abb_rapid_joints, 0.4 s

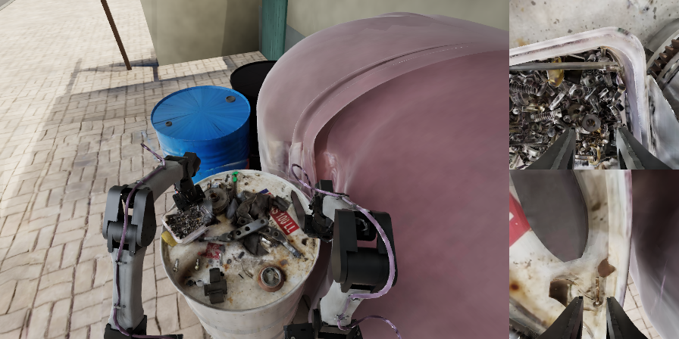R joints -9 94 53 -39 -1 2, 298 -293 47, 16 -1 -99, -18 -98 -2, 14. L joints -14 129 106 -65 0 -41, 429 143 62, 2 -1 -100, 45 -89 2, 28. Camera -128 -63 834, 70 -4 -72, -7 -100 -2
T_ROB_R: MoveAbsJ [-8.8,94.2,52.8,-39.5,-0.9,1.9], vmax, fine, tool0;
T_ROB_R: g_MoveTo 14.4;
T_ROB_L: MoveAbsJ [-14.0,129.2,106.1,-65.4,0.5,-40.7], vmax, fine, tool0;
T_ROB_L: g_MoveTo 27.7;

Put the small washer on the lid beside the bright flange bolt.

T_ROB_R: MoveAbsJ [-8.6,95.1,52.3,-39.6,-0.3,2.2], vmax, fine, tool0;
T_ROB_R: g_MoveTo 14.3;
T_ROB_L: MoveAbsJ [-13.7,129.7,105.5,-65.0,1.0,-41.1], vmax, fine, tool0;
T_ROB_L: g_MoveTo 26.5;
